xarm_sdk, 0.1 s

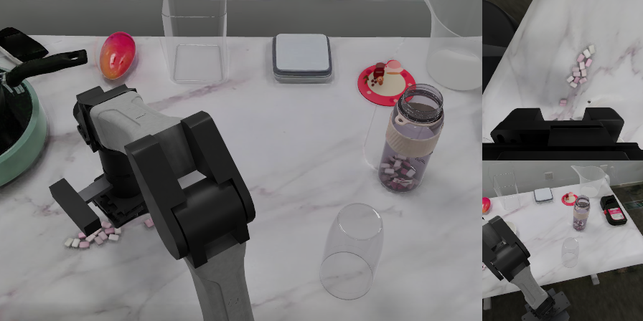R 343 41 50, 1 1 -100, 92 39 1, 25. Camera -285 103 941, 59 -19 -79, -31 -95 0
arm.set_servo_cartesian([342.6, 41.5, 50.4, 179.5, -0.1, 113.1])
arm.set_gripper_position(286)

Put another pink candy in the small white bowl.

arm.set_servo_cartesian([339.5, 51.3, 42.2, 179.5, -0.2, 112.4])
arm.set_gripper_position(284)
